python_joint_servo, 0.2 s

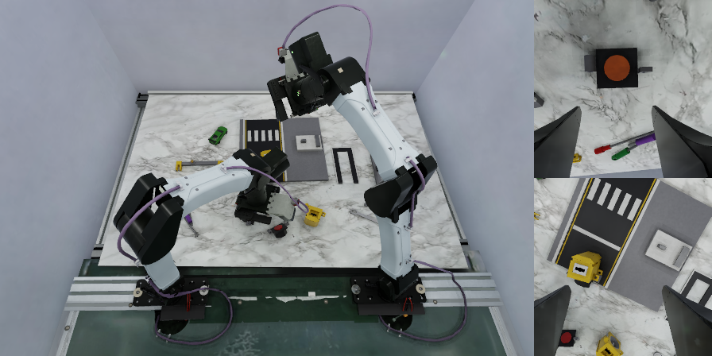R joints 32 123 140 -68 3 3, 433 -38 260, 56 30 -77, 47 -88 0, 85. L joints -48 100 73 -61 3 58, 224 95 71, -2 -5 -100, -97 26 0, 65. Camera -108 40 840, 49 -1 -87, -1 -100 0
right.servo_j([0.565, 2.141, 2.451, -1.188, 0.049, 0.054])
right.gripper.move(0.085)
left.servo_j([-0.840, 1.746, 1.281, -1.063, 0.047, 1.010])
left.gripper.move(0.065)

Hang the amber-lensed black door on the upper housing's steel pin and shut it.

right.gripper.move(0.086)
left.servo_j([-0.846, 1.785, 1.183, -0.925, 0.051, 0.986])
left.gripper.move(0.066)
